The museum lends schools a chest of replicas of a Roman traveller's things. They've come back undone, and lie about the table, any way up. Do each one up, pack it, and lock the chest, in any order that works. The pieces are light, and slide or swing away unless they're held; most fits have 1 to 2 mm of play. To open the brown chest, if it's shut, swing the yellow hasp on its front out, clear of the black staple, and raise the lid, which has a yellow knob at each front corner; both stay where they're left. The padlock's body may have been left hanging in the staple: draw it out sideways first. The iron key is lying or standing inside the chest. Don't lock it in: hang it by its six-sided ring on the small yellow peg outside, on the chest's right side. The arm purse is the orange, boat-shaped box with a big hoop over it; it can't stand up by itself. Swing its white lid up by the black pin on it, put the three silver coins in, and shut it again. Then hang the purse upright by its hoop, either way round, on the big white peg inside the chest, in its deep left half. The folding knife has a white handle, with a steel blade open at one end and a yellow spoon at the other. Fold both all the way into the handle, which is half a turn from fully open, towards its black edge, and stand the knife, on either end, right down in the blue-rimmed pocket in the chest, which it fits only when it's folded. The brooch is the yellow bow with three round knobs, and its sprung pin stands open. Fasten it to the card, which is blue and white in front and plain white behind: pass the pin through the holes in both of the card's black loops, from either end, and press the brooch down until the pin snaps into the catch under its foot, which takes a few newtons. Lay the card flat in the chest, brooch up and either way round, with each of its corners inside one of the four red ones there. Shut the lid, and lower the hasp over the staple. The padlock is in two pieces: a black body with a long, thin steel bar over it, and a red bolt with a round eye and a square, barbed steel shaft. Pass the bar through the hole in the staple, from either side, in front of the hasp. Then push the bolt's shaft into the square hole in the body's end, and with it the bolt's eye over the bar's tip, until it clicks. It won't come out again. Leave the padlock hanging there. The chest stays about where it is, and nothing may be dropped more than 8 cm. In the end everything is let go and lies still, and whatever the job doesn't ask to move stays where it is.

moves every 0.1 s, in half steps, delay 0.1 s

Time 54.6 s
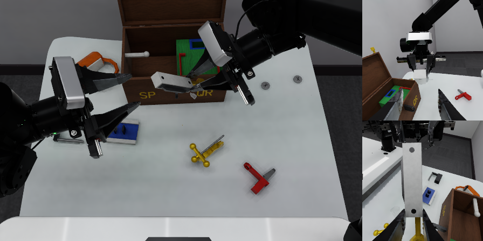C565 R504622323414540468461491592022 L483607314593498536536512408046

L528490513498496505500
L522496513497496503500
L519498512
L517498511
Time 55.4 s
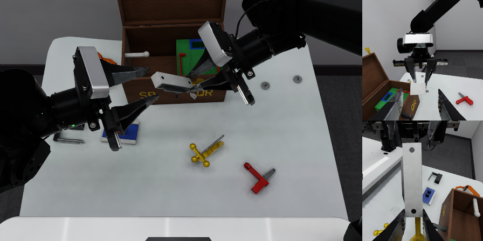C565 R504623323414540468461491592022 L490606317593501537537511408046

L512500508
L507498506500498500464
L501496504502498499464
L501496504502500499478
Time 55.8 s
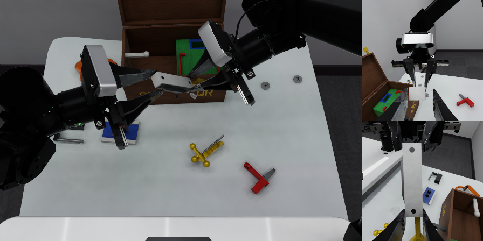C565 R504623323414540467461490591022 L492606318592501539538511408022

L504496499502502499489
L504496499502502499489
L502496499502502499489
L501496497
L501496497
L504496499
L504496499
L501496497
L501496497
L502496499
L504496499
L501496497
L502496499
L504496499
L501496497
L501496497
R500500500500500500525 L504496499
R500500500500500500525 L504496499
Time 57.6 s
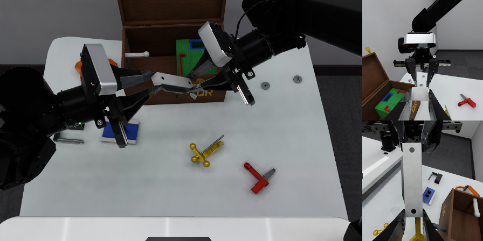C565 R504623323414540468461491592028 L492606318592501539538511408022

R525488510502500499517 L502496499
R547480519 L502494499
R542488514 L502494499
R530508517499498498460 L502494499
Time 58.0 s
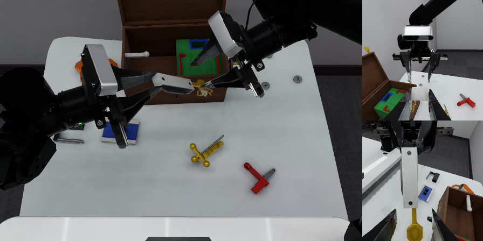C565 R510619327414540469463490592045 L492606318592501538538511408022

R520518525500496500460 L500494500
R520520525500498500469 L502494499
R513522519500498500489 L502494499
R504520516 L500494500
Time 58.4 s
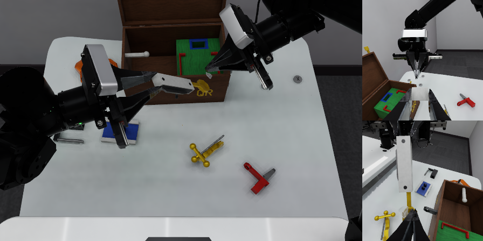C565 R512622331414540469462490592000 L492606318592501538538511408022

R504520516 L500494500
R505518513 L500494500
R504516511 L500494500
R503516509 L500494500
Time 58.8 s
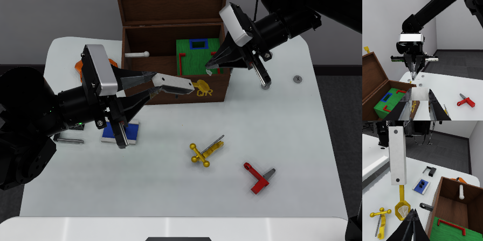C565 R513624335414540468462490592000 L492606318592501538538511408022

R503516509 L500494500
R503516509 L501494502
R504512505 L501494502
R503508501 L501496502
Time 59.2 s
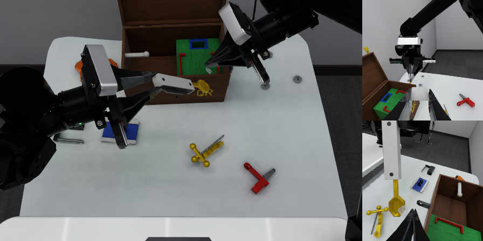C565 R513626337414540468462490592000 L492606318593501538537511408022

R504506499
R503506497
R503508497
R503508497
R503506497
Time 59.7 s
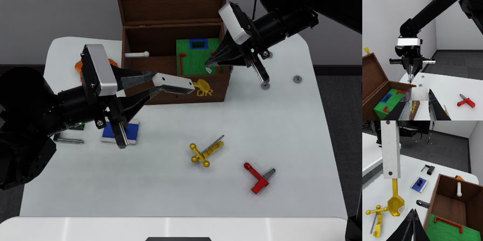C565 R513626337414540468462490592000 L492606318593501538538511408022

R503506497
R503508497
R503508497
R503506497
R503506497
R503506497
R503508497
R487522488500498496500
R470538477500496494500
R481534466500496496500
